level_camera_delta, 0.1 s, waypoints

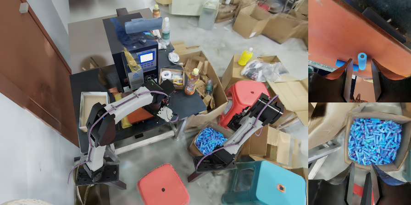R 500 1008 442, 24 79 56, 81 16 -56, 28. L -44 761 452, -5 97 23, -57 16 -81, 32. Camera 887, -2 85 53, 100 2 0

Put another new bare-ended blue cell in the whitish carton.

R500500501500500499501 L502502500500499499468
